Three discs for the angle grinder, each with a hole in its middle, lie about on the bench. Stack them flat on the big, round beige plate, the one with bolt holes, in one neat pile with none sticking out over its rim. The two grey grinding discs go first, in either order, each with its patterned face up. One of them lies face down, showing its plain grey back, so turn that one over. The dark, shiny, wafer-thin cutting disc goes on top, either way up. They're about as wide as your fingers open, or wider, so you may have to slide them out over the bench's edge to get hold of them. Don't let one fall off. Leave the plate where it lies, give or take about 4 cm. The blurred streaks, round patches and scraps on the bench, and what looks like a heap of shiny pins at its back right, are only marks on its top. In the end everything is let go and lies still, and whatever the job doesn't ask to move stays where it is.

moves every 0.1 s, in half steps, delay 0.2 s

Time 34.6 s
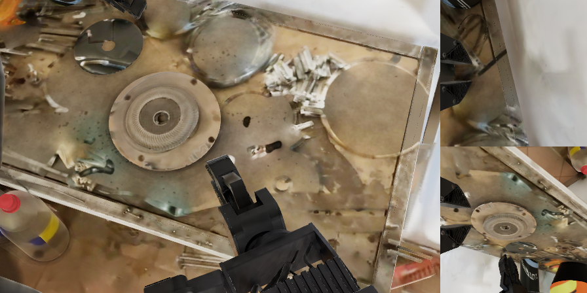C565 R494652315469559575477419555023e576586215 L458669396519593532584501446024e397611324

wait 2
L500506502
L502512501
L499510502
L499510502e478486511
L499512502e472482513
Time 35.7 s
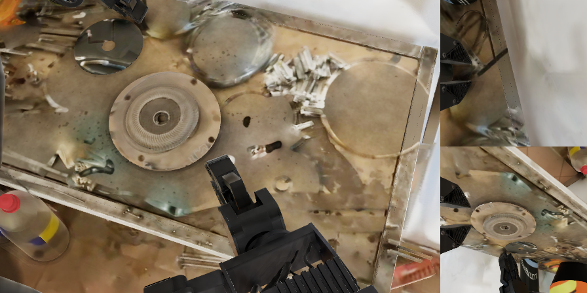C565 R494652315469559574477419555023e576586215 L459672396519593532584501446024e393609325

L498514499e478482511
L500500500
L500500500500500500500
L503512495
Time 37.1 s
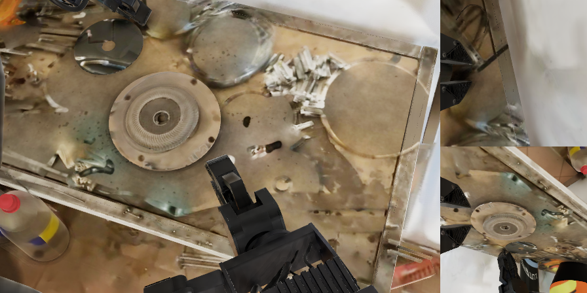C565 R494652315469559574477419555023e576586215 L459673395521592533585500447024e389608325

L470508460
L469508456
L469508454e450498481
L467508454e446494482
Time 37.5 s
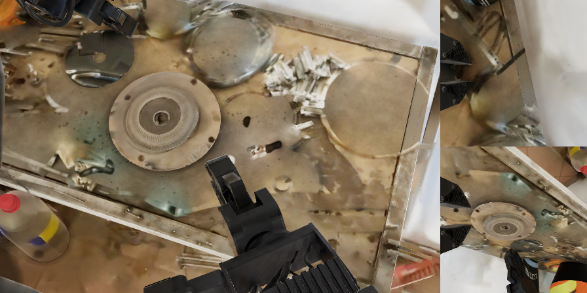C565 R494652315469559574477419555023e576586215 L454673388520592533584501446024e382609322

L461508456
L467508454
L469508454
L466508452
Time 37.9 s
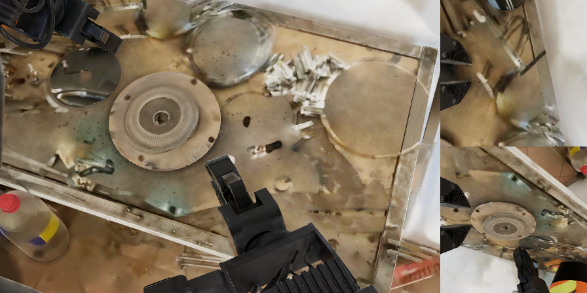C565 R494652315469559574477419555023e576586215 L449673380520592533584501446024e373610317

L466508452
L466508452
L468508452
L468508452
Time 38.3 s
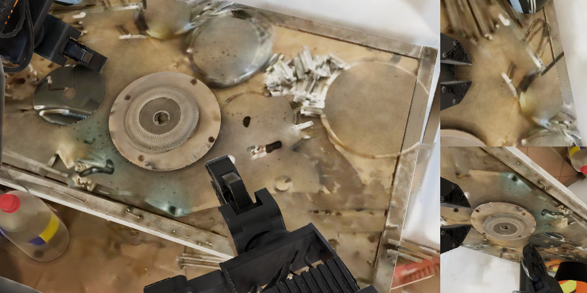C565 R494652315469559574477419555023e576586215 L443673371520592533584501446024e364610311

L468508452
L466508451
L466508451
L468508450
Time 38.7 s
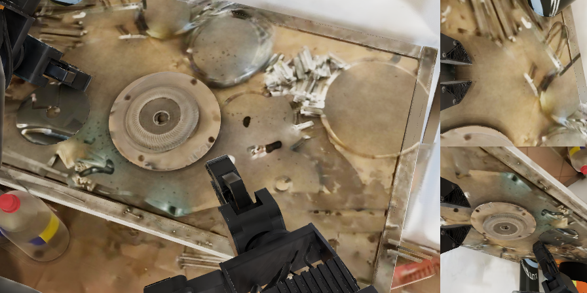C565 R494652315469559574477419555023e576586215 L438673363520592533585501447024e357609305

L468508450
L468508450
L466508451
L466508451
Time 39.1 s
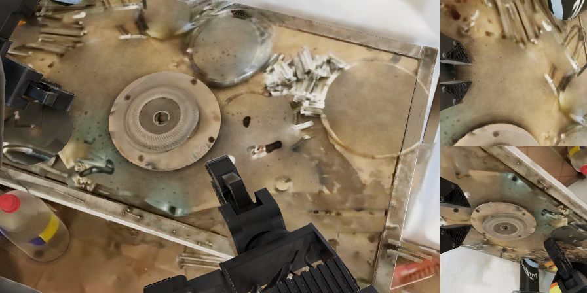C565 R494652315469559574477419555023e576586215 L432673355520592533585501447024e350606299

L466508451
L471508454
L473508457
L476506460
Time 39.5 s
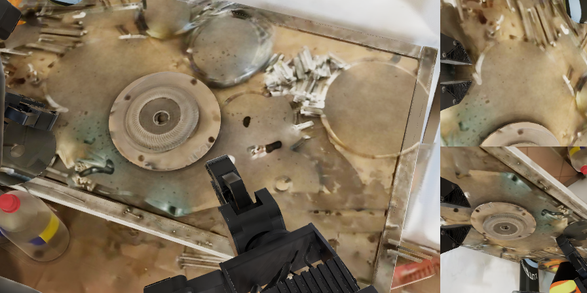C565 R494652315469559574477419555023e576586215 L427673347520592533585501447024e342600293

L477506464
L483506473
L487506480
L493506487
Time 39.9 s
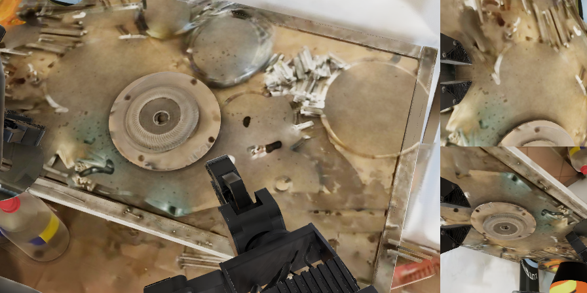C565 R494652315469559574477419555023e576586215 L423673341520592533585501447024e338595290

L496506491
L496506491e497494507
L496506491e497494507
L496506491
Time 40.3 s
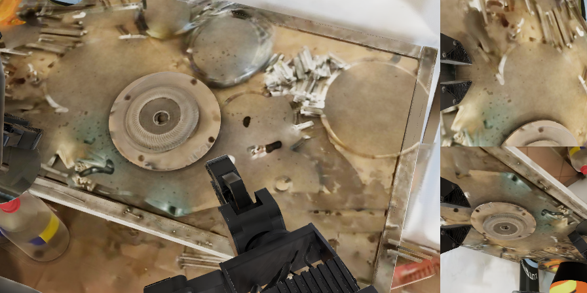C565 R494652315469559574477419555023e576586215 L423673340520592533585501447024e337594289

L496506493
L496506493
L496506493
L499502496
L502498500
L504484501500500498500
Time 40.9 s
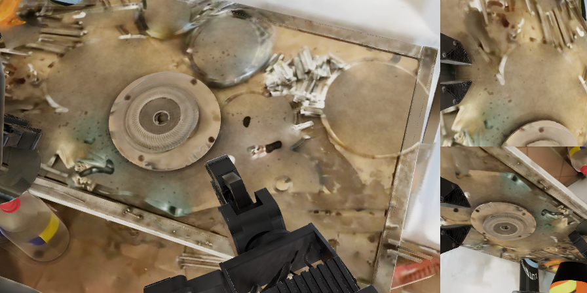C565 R494652315469559574477419555023e576586215 L422673340520592533585501447024e336593290

L505468503501496494500
L492470492500488484500
L490484486500490482500
L476496460497488478500
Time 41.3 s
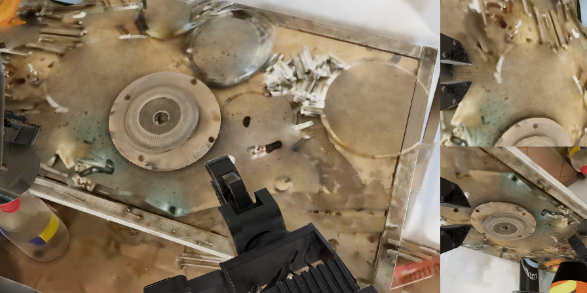C565 R494652315469559574477419555023e576586215 L424668341524591534586497449024e335591288

L474494453500476457500
L458502436497466443500
L446510428492458440500
L446508437493458442500
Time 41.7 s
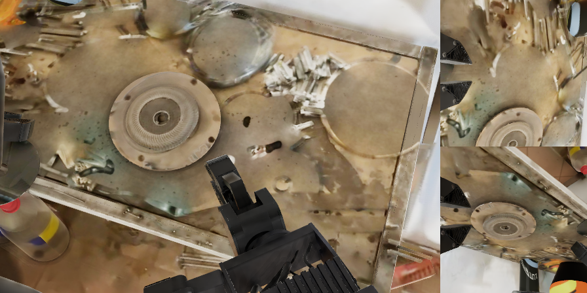C565 R494652315469559574477419555023e576586215 L423664337544580540587474457024e332585266

L452506444494460442500
L454508445496460441500
L458514442496460441504
L458516444496462441500
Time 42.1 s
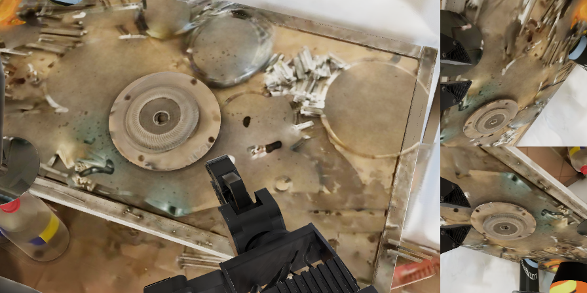C565 R494652315469559574477419555023e576586215 L416662327564555553573435479024e342582228

L458520444496462441500
L458524444496464441500
L464528451499466445500
L470532462501468451500
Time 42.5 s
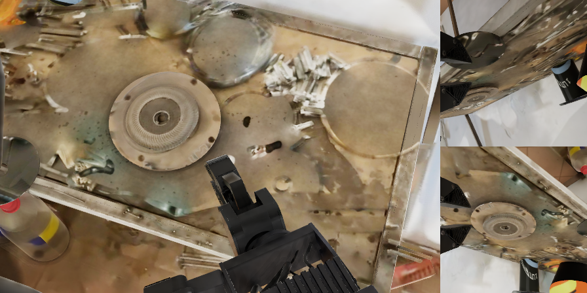C565 R494652315469559574477419555023e576586215 L408663315567525570540408495027e355583214

L485540481499476459500e512550518
L497546497499482469500e499552531
L505534505502492481500
L508524506500496490500
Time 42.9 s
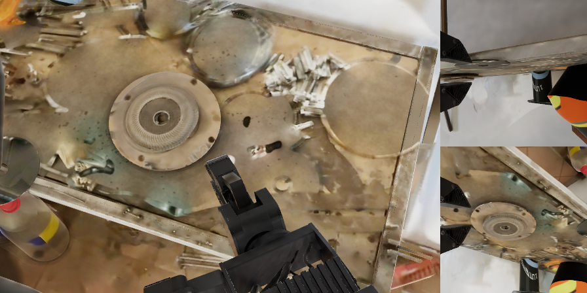C565 R494652315469559574477419555023e576586215 L402670308555504583507400500027e361591213

L504510507
L503502503
hold
hold
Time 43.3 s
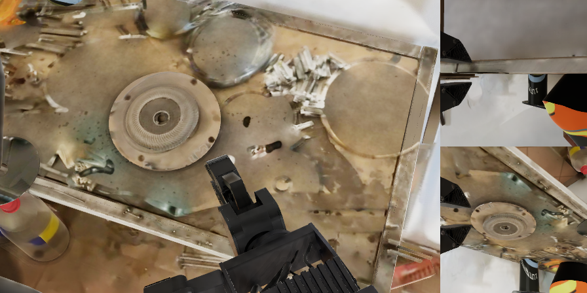C565 R494652315469559574477419555023e576586215 L403674309553501585501400500027e362596217

hold
L506500507
L510500514
L519498528502500500493
L526498539502500500493e491516521
L523496536502500500493e485514522
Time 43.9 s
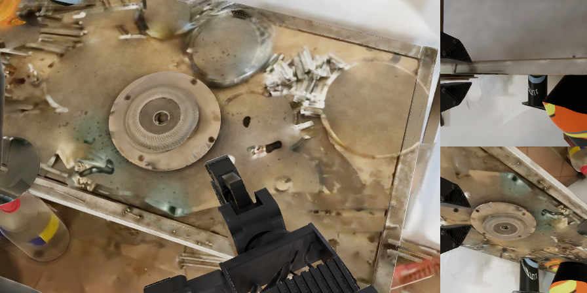C565 R494652315469559574477419555023e576586215 L404675311553501585501400501027e362597217

L520496524
L509498512500500500479
L501496506502500500480
L500498502502500500488
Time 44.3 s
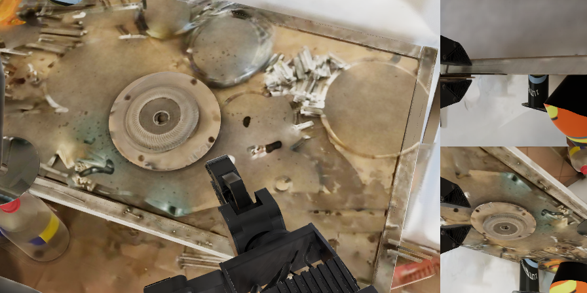C565 R494652315469559574477419555023e576586215 L408674316553501585500400501016e361600220

hold
hold
hold
L500490500
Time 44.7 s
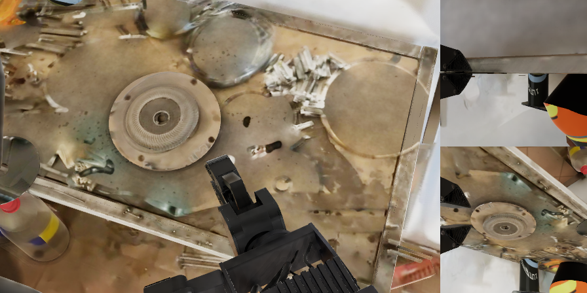C565 R494652315469559574477419555023e576586215 L408674317553500585500400500002e360600220

L500480502
L501464506e479472497
L502454508e474466496
L509460504
L505472505
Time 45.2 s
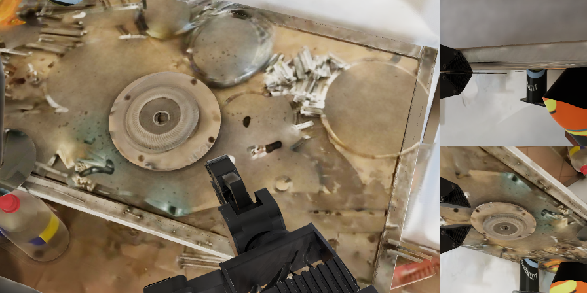C565 R494652315469559574477419555023e576586215 L408669318552500585500400499002e359597219

L501484504
L498494500
hold
hold
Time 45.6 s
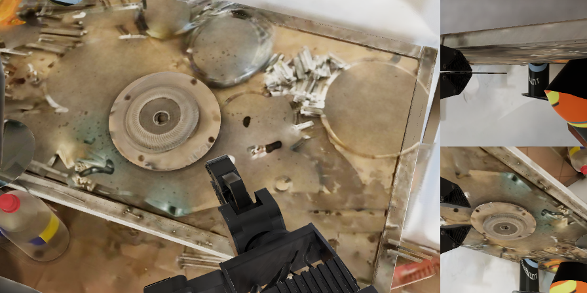C565 R494652315469559574477419555023e576586215 L410664319553500585500400500002e357594218

hold
L514492505495502503499
L529482510489504507499
L560466519484510510499
L586460525481514515499
L604458533484516512499
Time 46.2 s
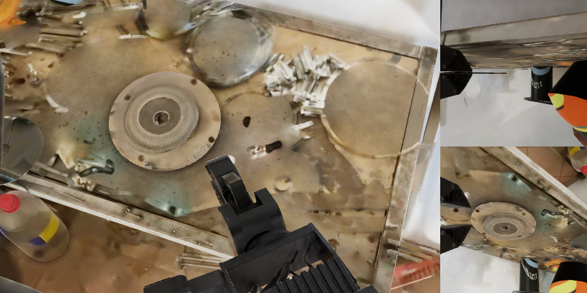C565 R494652315469559574477419555023e576586215 L414663321554508584504400507002e356592218

L615466535486516510499
L620470539490518509499
L621472541493518506499
L619476542495518505499
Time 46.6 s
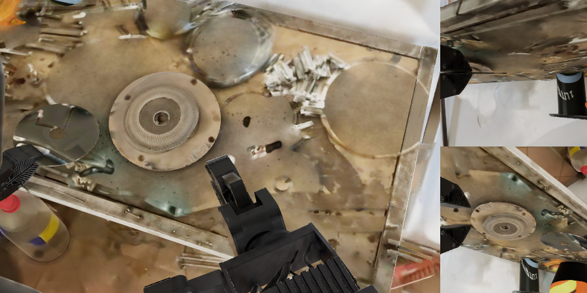C565 R494652315469559574477419555023e576586215 L438658328562528573518404521002e356595221

L615478543495516505499
L598486541499514502499
L584494536502512500499
L557512525502508500499
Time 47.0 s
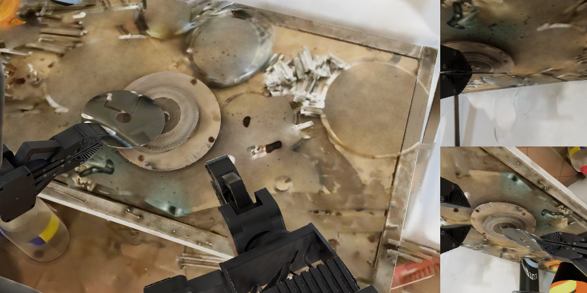C565 R494652315469559574477419555023e576586215 L457657333568535565525406524002e361608228

L541516519
L521516511
L512510505e494508520
L504506501e490502517
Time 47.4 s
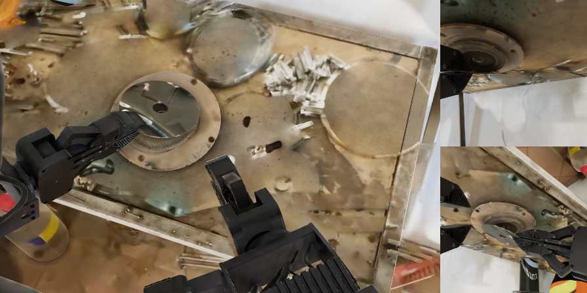C565 R494652315469559574477419555023e576586215 L468659338571535562526406523002e366617235

L503502497
hold
hold
hold
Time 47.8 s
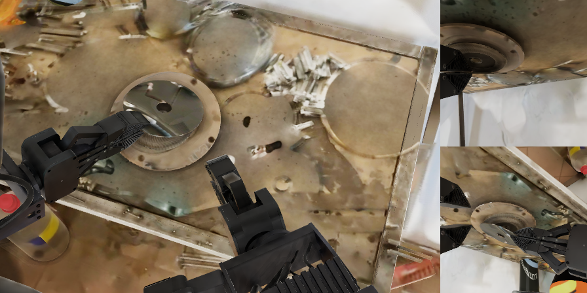C565 R494652315469559574477419555023e576586215 L468660338571534562526406522002e366618237

L502500500500502500514
L502500500500502500508
L500500500500500500506
hold
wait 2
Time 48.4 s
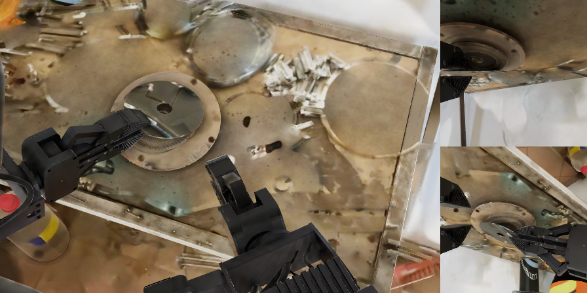C565 R494652315469559574477419555023e576586215 L469660338571534561526406522009e365618237

L498506499494500508500
L495512497487500515500
L493510496480500521515
L490512492475500526515
L485496487486500518511
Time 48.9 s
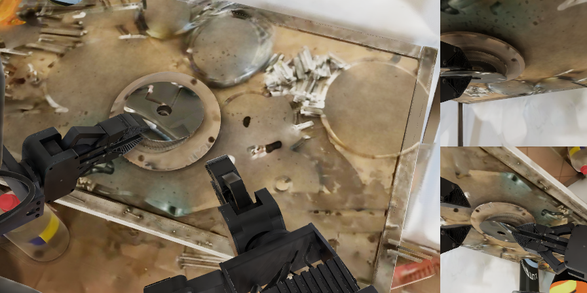C565 R494652315469559574477419555023e576586215 L467664337568546558535411530011e366618238

L479486482496500507500
L466476469
L457462465
L451452458
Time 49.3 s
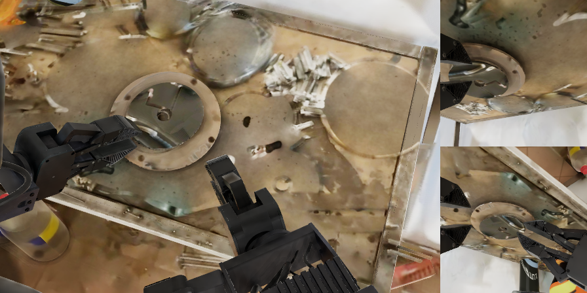C565 R494652315469559574477419555023e576586215 L463663334562558553544419538023e364616237

L448448453
L459464458
L470480468
L484492483
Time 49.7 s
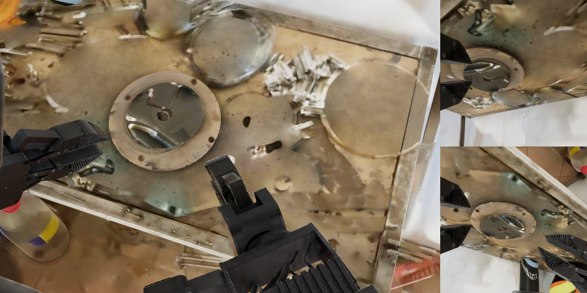C565 R494652315469559574477419555023e576586215 L454653326562558553544418538024e356606231

L494498493
hold
hold
hold
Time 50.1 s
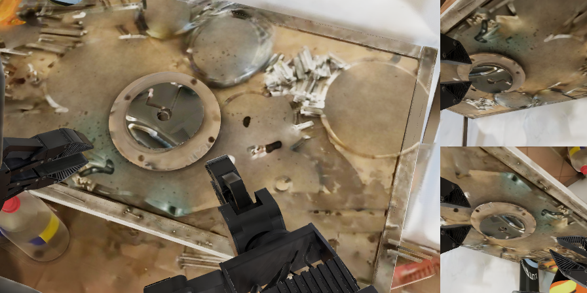C565 R494652315469559574477419555023e576586215 L451651323561559553545419538024e352600228

hold
hold
hold
hold
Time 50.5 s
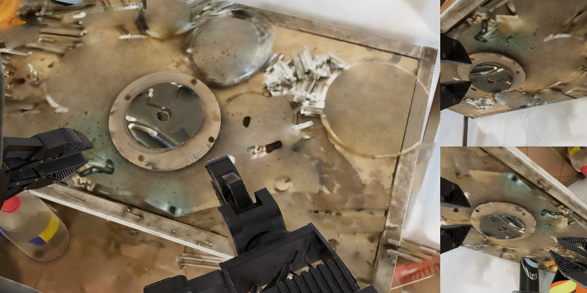C565 R494652315469559574477419555023e576586215 L451651323561559553545419538024e352600228

hold
hold
hold
hold
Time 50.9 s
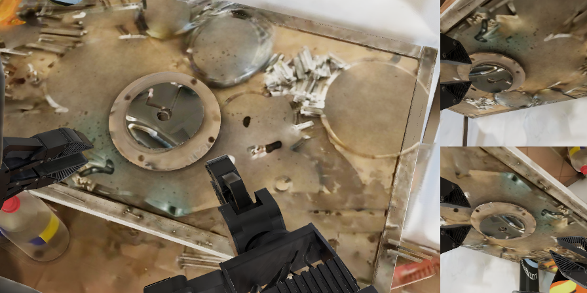C565 R494652315469559574477419555023e576586215 L451651323561559553545419538024e352600228

hold
hold
hold
hold
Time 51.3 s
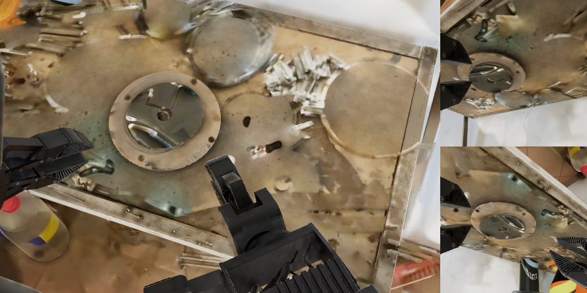C565 R494652315469559574477419555023e576586215 L451651323561559553545419538024e352600228

done
